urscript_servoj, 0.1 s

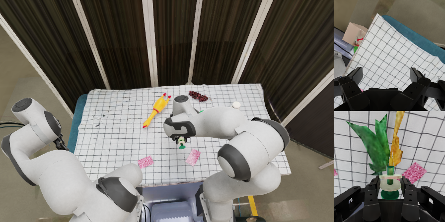R joints 17 -10 13 -155 9 133 -31, 291 -67 126, -23 -4 -97, 16 -99 0, 37. L joints 29 -41 20 -150 14 110 -128, 210 521 315, 0 0 -100, 84 54 0, 85. Camera -198 30 1210, 54 -1 -84, -3 -100 0
servoj([0.3024, -0.1701, 0.2266, -2.7069, 0.1569, 2.3137, -0.5476]) # right
rq_move(145) # right
servoj([0.5088, -0.7128, 0.3490, -2.6145, 0.2403, 1.9182, -2.2376]) # left
rq_move(0) # left

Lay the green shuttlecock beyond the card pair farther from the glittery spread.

servoj([0.3466, -0.0371, 0.2823, -2.5677, 0.1421, 2.2862, -0.5029]) # right
rq_move(195) # right
